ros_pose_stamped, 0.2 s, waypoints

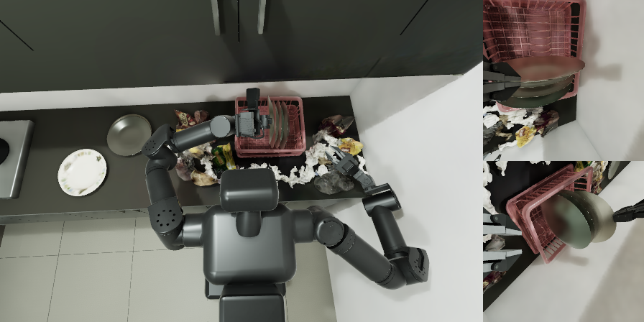R 334 -393 210, 80 49 -34, 59 -66 46, 22. L 449 -110 296, 42 -47 -78, -19 -88 43, 2. Camera -28 18 1238, 30 -1 -95, -3 -100 0
right_pose: {position: {x: 0.3344, y: -0.3927, z: 0.2103}, orientation: {x: -0.707, y: -0.414, z: -0.573, w: 0.007}}
right_gripper: {position: 0.0219}
left_pose: {position: {x: 0.4488, y: -0.1101, z: 0.2958}, orientation: {x: 0.941, y: -0.044, z: 0.236, w: 0.238}}
left_gripper: {position: 0.0018}

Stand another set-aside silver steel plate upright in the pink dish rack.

right_pose: {position: {x: 0.3345, y: -0.3926, z: 0.2102}, orientation: {x: -0.707, y: -0.414, z: -0.573, w: 0.007}}
right_gripper: {position: 0.0218}
left_pose: {position: {x: 0.4467, y: -0.1154, z: 0.2734}, orientation: {x: 0.945, y: -0.042, z: 0.234, w: 0.226}}
left_gripper: {position: 0.0000}
